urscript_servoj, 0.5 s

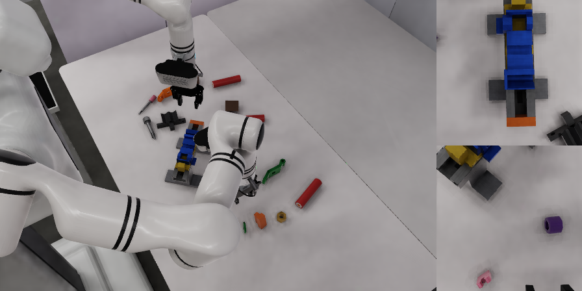R joints 48 88 -123 -75 -118 -77 -226, 388 -193 95, 13 8 -99, 99 -5 13, 33. L joints -78 -94 143 42 92 76 -83, 407 125 120, 0 -1 -100, -71 71 -1, 43. Camera 115 -540 935, 29 50 -82, 86 -51 0
servoj([0.8456, 1.5361, -2.1390, -1.3066, -2.0671, -1.3396, -3.9436]) # right
rq_move(124) # right
servoj([-1.3601, -1.6467, 2.4895, 0.7382, 1.6029, 1.3205, -1.4547]) # left
rq_move(83) # left

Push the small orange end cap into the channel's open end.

servoj([1.0535, 1.5801, -2.2104, -1.0426, -2.0555, -1.4447, -4.1220]) # right
rq_move(121) # right
servoj([-1.3599, -1.6470, 2.4898, 0.7378, 1.6034, 1.3205, -1.4535]) # left
rq_move(87) # left
